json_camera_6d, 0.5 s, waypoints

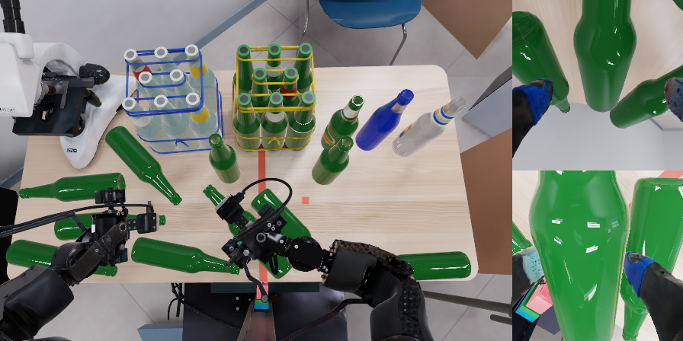R -10 146 759, -9 15 99, 70 -69 17, 65. L -342 130 778, -39 12 91, 8 99 -10, 91. Camera 873, -2 -25 -97
{"right": {"position": [-0.010, 0.146, 0.759], "rotation": [-0.704, -0.709, 0.040, 0.704, -0.690, 0.168], "gripper": 0.065}, "left": {"position": [-0.342, 0.130, 0.778], "rotation": [0.917, -0.036, 0.397, 0.081, 0.992, -0.097], "gripper": 0.091}}

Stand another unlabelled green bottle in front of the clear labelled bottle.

{"right": {"position": [0.104, 0.100, 0.699], "rotation": [-0.518, -0.740, -0.430, 0.799, -0.597, 0.065], "gripper": 0.024}, "left": {"position": [-0.342, 0.130, 0.778], "rotation": [0.917, -0.036, 0.397, 0.081, 0.992, -0.097], "gripper": 0.093}}
